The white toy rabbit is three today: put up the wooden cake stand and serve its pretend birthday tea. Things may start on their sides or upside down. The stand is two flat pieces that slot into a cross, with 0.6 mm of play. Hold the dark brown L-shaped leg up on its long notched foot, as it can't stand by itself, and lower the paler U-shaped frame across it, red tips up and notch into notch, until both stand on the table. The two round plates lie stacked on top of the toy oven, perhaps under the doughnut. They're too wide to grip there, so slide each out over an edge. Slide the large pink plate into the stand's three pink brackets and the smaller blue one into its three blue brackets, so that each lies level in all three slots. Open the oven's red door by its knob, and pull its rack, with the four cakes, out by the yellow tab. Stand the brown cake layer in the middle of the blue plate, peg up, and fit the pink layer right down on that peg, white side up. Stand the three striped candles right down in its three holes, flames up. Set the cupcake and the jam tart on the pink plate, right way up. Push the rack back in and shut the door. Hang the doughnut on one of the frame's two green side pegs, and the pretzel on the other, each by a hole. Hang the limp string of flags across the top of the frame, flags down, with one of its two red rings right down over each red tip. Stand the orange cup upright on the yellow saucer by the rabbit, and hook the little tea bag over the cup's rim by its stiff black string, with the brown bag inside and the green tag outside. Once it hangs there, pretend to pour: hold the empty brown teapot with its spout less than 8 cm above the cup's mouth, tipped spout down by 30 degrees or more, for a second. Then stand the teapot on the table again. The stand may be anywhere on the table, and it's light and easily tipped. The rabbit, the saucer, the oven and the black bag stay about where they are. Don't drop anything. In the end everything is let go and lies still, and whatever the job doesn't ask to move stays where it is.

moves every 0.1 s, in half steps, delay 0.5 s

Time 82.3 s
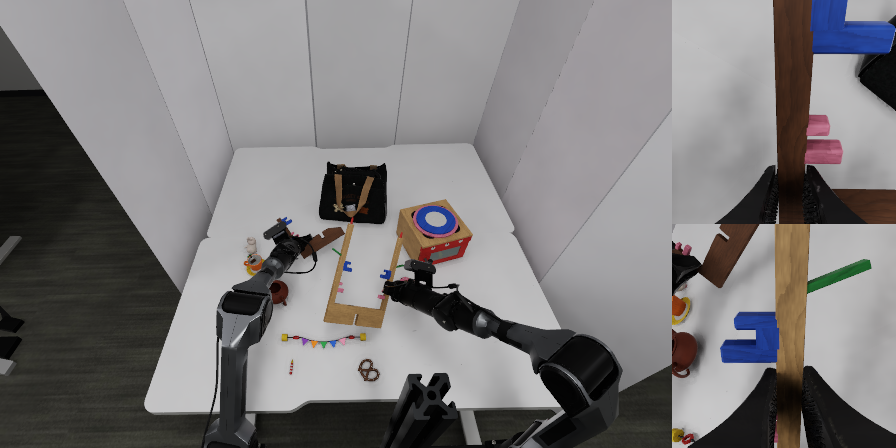C547 R533700380452557567584551517014 L462719434503566576587461531014

R442452594579510482490 L546460506548562529490
R460456570566512487490 L552478485543566531490
R474458550553514490490 L552492469538568531490
R486454529536510499490 L551508449533572529490
R495452515522506504490 L548520436527574526490
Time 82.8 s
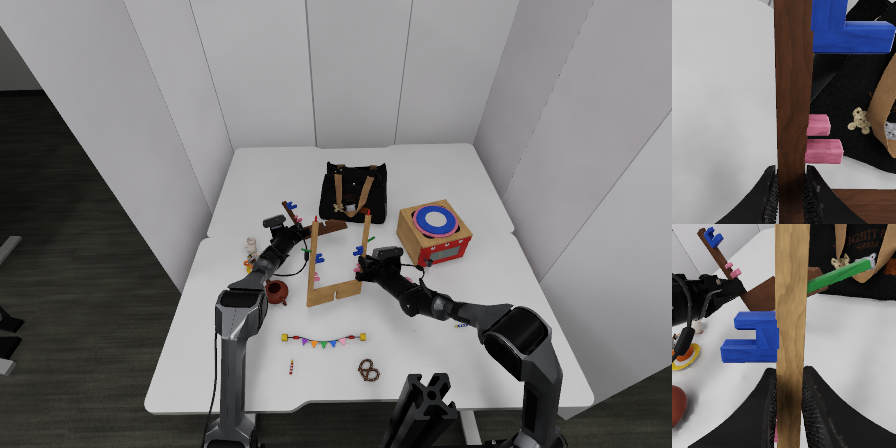C547 R515697403449529581586527544014 L465712448526535590592461489014

R498450508514504509490 L539530421522572524490
R499452506511504510490 L531536411517570521490
R500446509513504510490 L528536413512562517490
R510440516515506511490 L537538411508560515490
R516440518515508511490 L545526428505548509490
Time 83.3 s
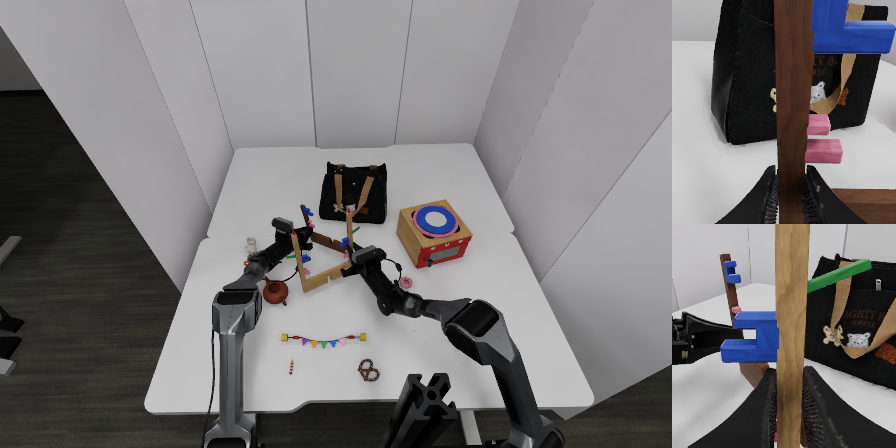C547 R508699414454507589589498546014 L475714443561523576579486440013

R515444516515506511490 L543512447503534504490
R516450514513506510490 L537502464500524500490
R504480502 L517492488503510499490
R492510494 L504490497
R488520492492496498490 L500490500
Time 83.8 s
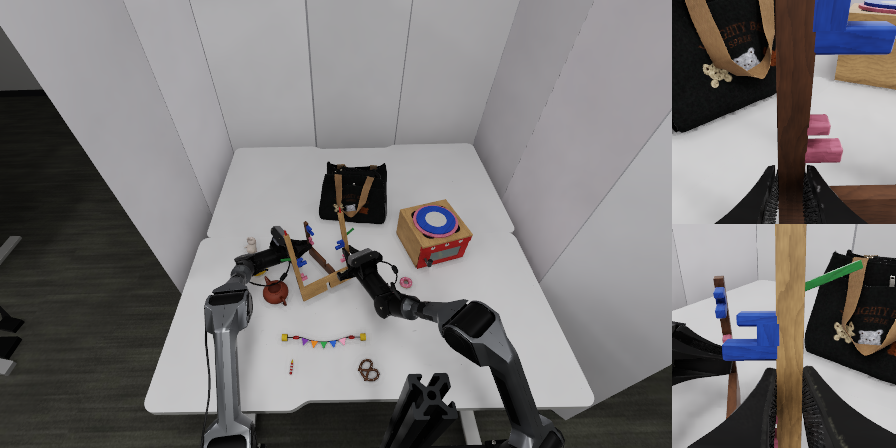C547 R505700412452508588588498548014 L474721432580526554556500417014

R492518494493496497490 L499490502
R492518494495498497490 L499492502
R494512495 L497494501
R495510496 L497496501
R497508496
